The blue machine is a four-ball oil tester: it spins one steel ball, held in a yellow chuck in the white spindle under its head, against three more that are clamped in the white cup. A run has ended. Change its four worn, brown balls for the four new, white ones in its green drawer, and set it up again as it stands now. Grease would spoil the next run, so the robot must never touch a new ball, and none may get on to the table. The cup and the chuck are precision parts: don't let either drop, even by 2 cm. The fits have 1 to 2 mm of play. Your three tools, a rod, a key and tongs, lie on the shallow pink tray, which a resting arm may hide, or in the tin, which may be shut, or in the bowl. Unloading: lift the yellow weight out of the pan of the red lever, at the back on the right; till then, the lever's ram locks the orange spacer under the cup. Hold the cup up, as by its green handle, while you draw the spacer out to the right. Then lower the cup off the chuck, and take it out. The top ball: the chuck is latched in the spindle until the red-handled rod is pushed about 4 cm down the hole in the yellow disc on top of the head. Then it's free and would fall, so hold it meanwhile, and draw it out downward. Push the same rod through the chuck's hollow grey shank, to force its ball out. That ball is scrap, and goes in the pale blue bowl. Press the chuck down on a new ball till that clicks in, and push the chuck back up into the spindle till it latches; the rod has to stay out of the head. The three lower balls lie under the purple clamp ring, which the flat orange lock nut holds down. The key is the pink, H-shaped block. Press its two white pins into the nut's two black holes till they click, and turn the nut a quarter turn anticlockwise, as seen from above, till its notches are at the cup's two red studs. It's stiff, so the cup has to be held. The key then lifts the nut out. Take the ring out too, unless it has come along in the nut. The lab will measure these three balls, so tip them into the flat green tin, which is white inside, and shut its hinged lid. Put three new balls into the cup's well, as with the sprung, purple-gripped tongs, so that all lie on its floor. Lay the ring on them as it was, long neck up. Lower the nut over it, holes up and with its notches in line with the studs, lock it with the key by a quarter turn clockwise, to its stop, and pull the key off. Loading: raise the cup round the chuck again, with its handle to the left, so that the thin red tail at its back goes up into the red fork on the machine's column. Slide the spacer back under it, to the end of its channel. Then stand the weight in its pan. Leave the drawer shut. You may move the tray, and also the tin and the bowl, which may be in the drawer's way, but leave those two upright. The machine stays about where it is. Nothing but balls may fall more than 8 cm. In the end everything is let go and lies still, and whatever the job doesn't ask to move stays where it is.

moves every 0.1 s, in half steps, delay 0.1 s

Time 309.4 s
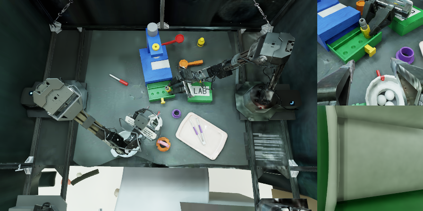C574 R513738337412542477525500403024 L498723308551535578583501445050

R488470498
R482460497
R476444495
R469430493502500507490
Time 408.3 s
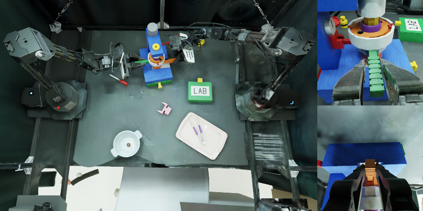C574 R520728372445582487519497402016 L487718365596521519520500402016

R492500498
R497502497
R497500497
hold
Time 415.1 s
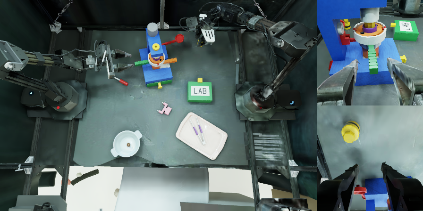C574 R554727399473596494512497401039 L473709363596520519519501402040

R524502532502502492500
R524504532502502492500
R522502532504504493500
R517498526504502495500
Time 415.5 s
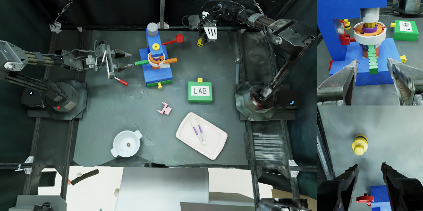C574 R558729403478597495511498401039 L473709363596520519519501402040

R510498522
R510496522503502497500
R511498520
R509496519503502497500
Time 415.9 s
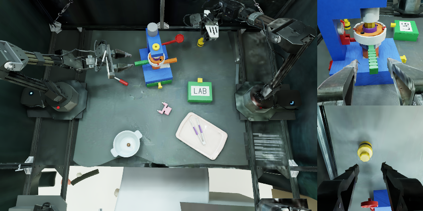C574 R561730406480598496510498401039 L473709363596520519519501402040

R509498519
R504498514
R501494511
R498494508
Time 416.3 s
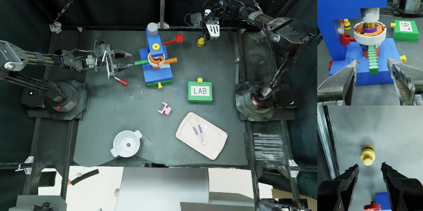C574 R562730407481598496509497400039 L473709363596520519519501402040

R496494507
R497494510
R495494509
R498494506
R498496501
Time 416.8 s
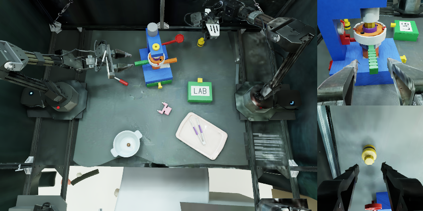C574 R562730408481598496509498400039 L473709363596520519519501402040

hold
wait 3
R498512501502500499500
R494524500
R493526496
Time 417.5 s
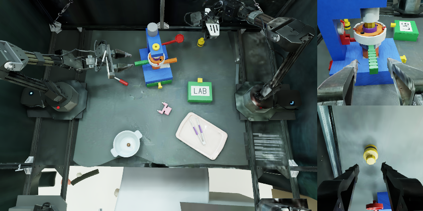C574 R561730409481598498509500400039 L473709363596520519519501402040

R494526492
R495526488
R496528484
R494526484
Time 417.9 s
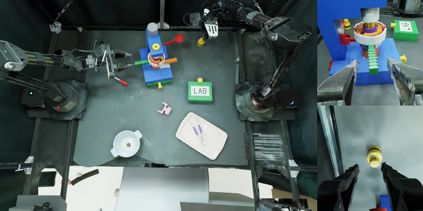C574 R561733410481598499508501400039 L473709363596520519519501402040

R494526484
R496526484
R494526484
R496520484
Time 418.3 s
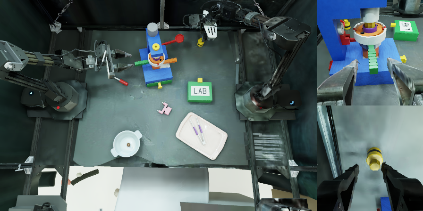C574 R560736410481598499508501400039 L473709363596520519519501402040

R498514485
R498510485
R498512485
R498510485
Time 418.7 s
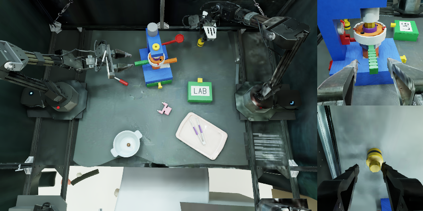C574 R560737410481598499508501400039 L473709363596520519519501402040

R498508487
R498506491
R499502496
hold
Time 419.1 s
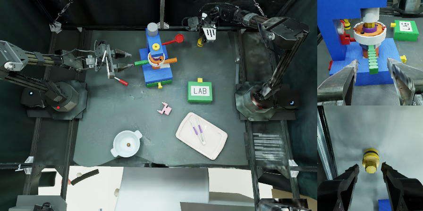C574 R560738408481598498509499400039 L473709363596520519519501402040

hold
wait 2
R500500500500500500461
R500500500500500500461
R500498500500500500475
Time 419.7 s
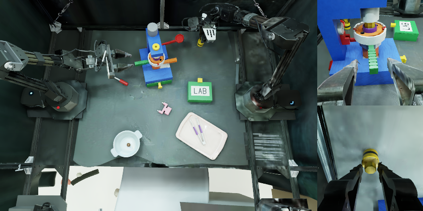C574 R560738408481598498509499400023 L473709363596520519519501402040

R499498502500500500481
R500498500500500500480
R501500502500500500480
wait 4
R500466500
R499430502
R488400511504502501490
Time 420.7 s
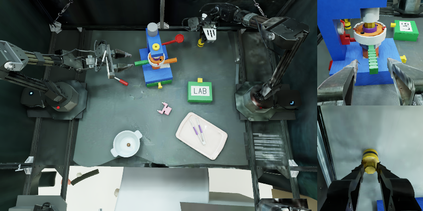C574 R561736407483598495510496401020 L473709363596520519519501402040

R477384520510506503490
R447386530513514504490
R423388535517520505490
R398392526517526505490
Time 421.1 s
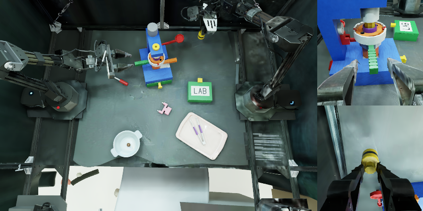C574 R556721410483598499503500400020 L473709363596520519519501402040

R390404517516532503490
R396432498509534498490
R408452485506534495490
R434466484505526497490
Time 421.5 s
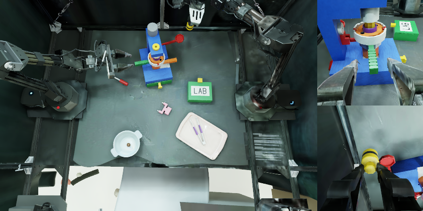C574 R537707411486599509480506402020 L473709363596520519519501402040

R447484476502526494490
R456496472500528492490
R462502472500524492490
R470504476503516490490
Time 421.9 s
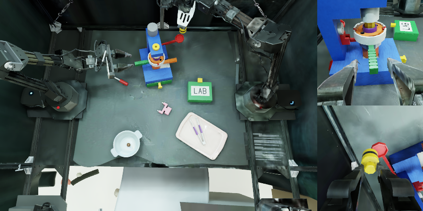C574 R530708405493599509465506407020 L473709363596520519519501402040

R477506485505512489490
R484510489505510489490
R487504494504508493490
R490500499506504495490
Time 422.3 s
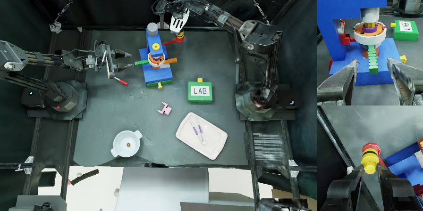C574 R527712402502600509460509409020 L473709363596520519519501402040

R491500503506502495490
R491500503506502495490
R491500503506502493490
R491502503506500493490
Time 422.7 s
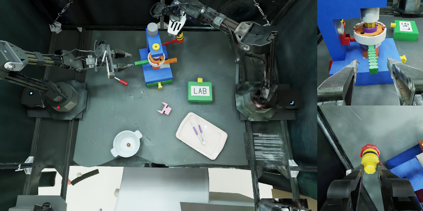C574 R527715402507599509460511409020 L473709363596520519519501402040

R491496503505500497490
R491490503
R492484506505502504490
R492484506505502504490
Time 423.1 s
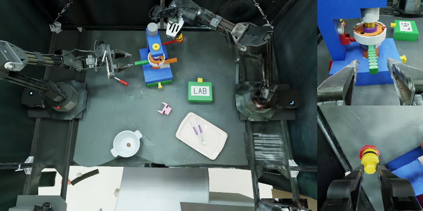C574 R527716402510599509461513409020 L473709363596520519519501402040

R494484505505502504490
R494484505505502504490
R495484503
R495488503
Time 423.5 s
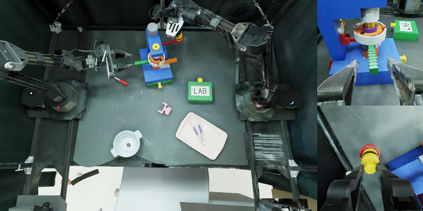C574 R526716402510599510460513409020 L473709363596520519519501402040

R497488503
R498490499
R500492500
R500494500
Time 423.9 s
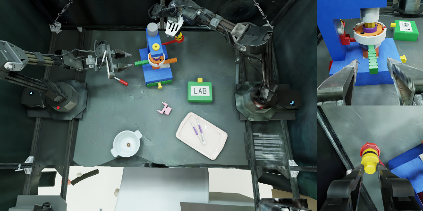C574 R526715403509599511460514410020 L473709363596520519519501402040

R500494500
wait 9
R502502499
R502504499501498502490
R505510497
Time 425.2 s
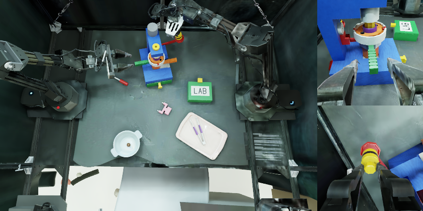C574 R526714403507599512459514410020 L473709363596520519519501402040

R509516497
R509520497
R509518498
R513522500498500506490
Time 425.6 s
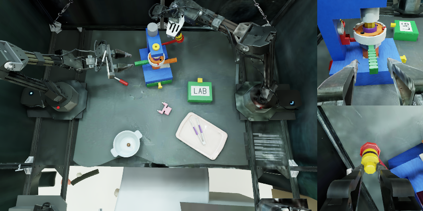C574 R526716402506599513460514410020 L473709363596520519519501402040

R516528501497500511490
R518528503494500519490
R521532506494500521490
R521528506494502513490
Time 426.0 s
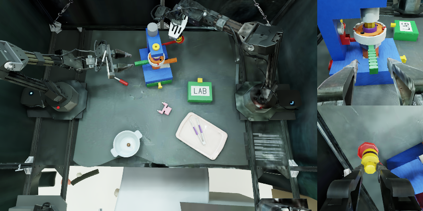C574 R527719402496599512460509409020 L473709363596520519519501402040

R519526506495502511490
R518524503495502511490
R516524503495502509490
R516526503495502509490
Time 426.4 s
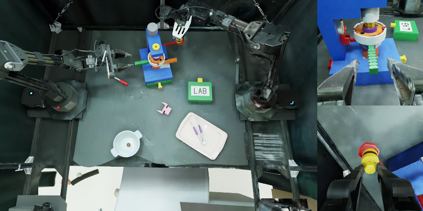C574 R528721403489599510459505409020 L473709363596520519519501402040

R516528503495500511490
R516530503495500511490
R514524502494502505490
R510520501
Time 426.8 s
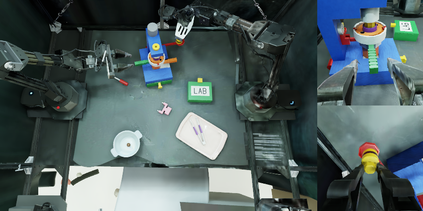C574 R529723403481598509459501409020 L473709363596520519519501402040

R512518502
R510516501
R511518499
R511518499
R508514500
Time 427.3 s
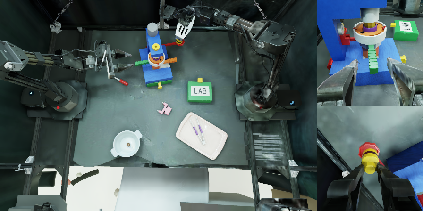C574 R529723403481598509458500409020 L473709363596520519519501402040

R508512502
R508512500
R506510500
R502510501
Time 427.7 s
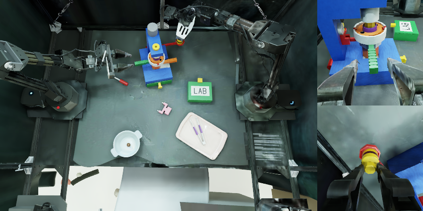C574 R531724403482598508458500409020 L473709363596520519519501402040

R498506499
hold
hold
hold
